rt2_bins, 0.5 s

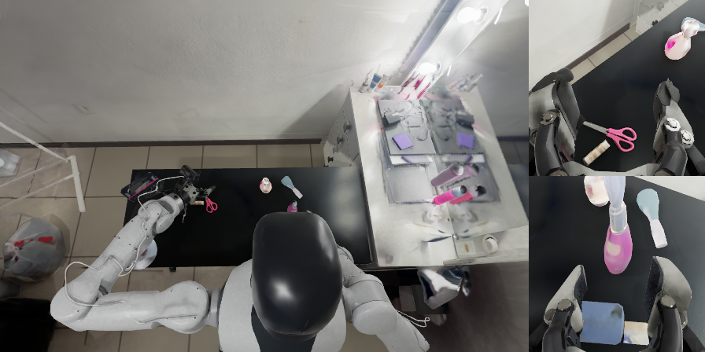R 314 -120 112, 79 46 -41, 50 -87 0, 58. L 441 270 232, 68 -57 -47, -64 -77 0, 70. Camera 67 42 1259, 36 -1 -93, -2 -100 0

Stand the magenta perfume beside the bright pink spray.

0 140 135 115 128 128 128 73 128 128 128 128 128 128 106
